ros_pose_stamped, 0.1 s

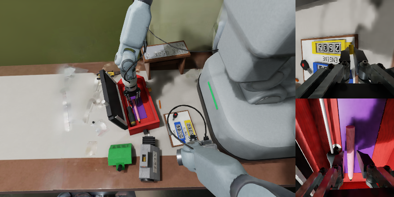R 423 -72 58, -6 27 -96, -98 -20 0, 25. L 120 153 25, -30 -46 -83, -7 88 -46, 8. Camera 379 439 911, -3 -54 -84, -100 8 -1
right_pose: {position: {x: 0.4232, y: -0.0721, z: 0.0581}, orientation: {x: -0.768, y: 0.626, z: 0.107, w: 0.086}}
right_gripper: {position: 0.0250}
left_pose: {position: {x: 0.1202, y: 0.1531, z: 0.0248}, orientation: {x: -0.001, y: -0.958, z: 0.242, w: 0.156}}
left_gripper: {position: 0.0077}

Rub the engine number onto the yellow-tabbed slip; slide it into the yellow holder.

right_pose: {position: {x: 0.4232, y: -0.0726, z: 0.0641}, orientation: {x: -0.767, y: 0.626, z: 0.108, w: 0.086}}
right_gripper: {position: 0.0260}
left_pose: {position: {x: 0.1216, y: 0.1526, z: 0.0257}, orientation: {x: -0.001, y: -0.958, z: 0.242, w: 0.156}}
left_gripper: {position: 0.0204}
